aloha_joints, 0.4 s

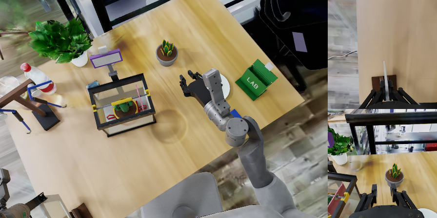R joints 2 9 -19 -120 13 45 -6, 514 -56 295, 90 34 -26, 35 -94 0, 26. L joints 78 56 -72 -123 -139 59 58, 214 486 189, 23 6 -97, 44 -90 5, 5. Camera 177 83 1025, 31 -6 -95, -18 -98 0
[1.354, 0.975, -1.252, -2.141, -2.424, 1.025, 1.005, 0.06, 0.039, 0.161, -0.336, -2.093, 0.224, 0.779, -0.109, 0.36]

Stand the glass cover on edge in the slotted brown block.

[1.311, 0.970, -1.151, -2.126, -2.294, 0.997, 0.919, 0.00, 0.039, 0.161, -0.336, -2.093, 0.224, 0.779, -0.109, 0.36]
